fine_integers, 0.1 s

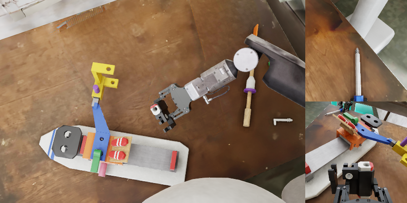R 351 -128 114, 3 88 -48, 97 8 21, 46. L 224 373 14, -28 -42 -86, -79 61 -4, 19. Camera 154 5 979, 25 -12 -96, -44 -90 0
35124,-12809,11387,-14296,-17631,-10773,4582,22365,37258,1442,11608,-23968,3581,1912

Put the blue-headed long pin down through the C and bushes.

35132,-12805,11402,-14307,-17632,-10767,53,22366,37258,1442,11605,-23969,3581,0
